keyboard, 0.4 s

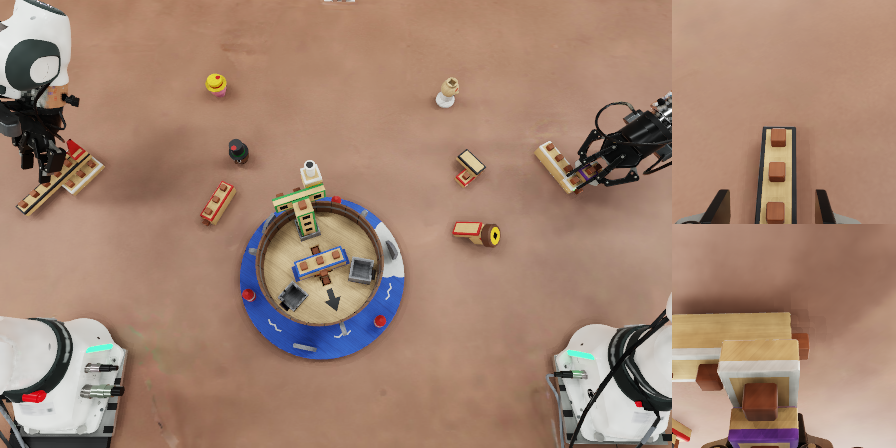R 528 784 372, -62 70 -35, 49 0 -87, 31. L -660 771 385, -42 71 -56, -80 0 60, 55. Camera 849, 0 95 32, 100 0 0

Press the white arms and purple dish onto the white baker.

R> f3 x31
